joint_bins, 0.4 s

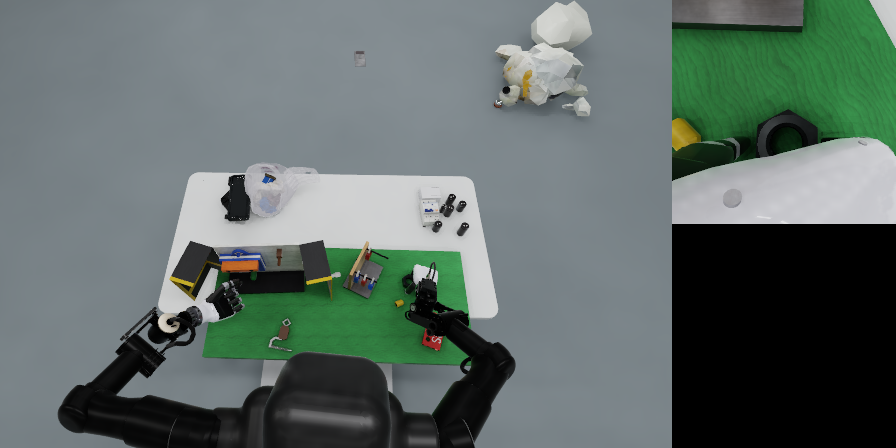R joints 51 -34 8 72 -71 -5 -44, 474 -273 42, 19 47 -86, 92 -38 -1, 59, tips -57 103 188, -61 181 203, -63 120 151, -83 124 141, -103 129 132. L joints -24 64 -31 -91 -48 2 23, 399 286 203, 85 -50 17, 16 -6 -99, 28, tips 36 113 188, 38 178 198, 43 126 147, 64 131 139, 85 135 132. Camera 34 -18 1286, 47 1 -88, 4 -100 1

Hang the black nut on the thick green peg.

150 132 89 126 158 106 131 0 128 131 127 127 123 128 128 128 128 128 128 128 128 128 128 128 128 128 128 128 128 128 95 128 128 128 128 128 128 128 128 128 128 128 128 128 128 128
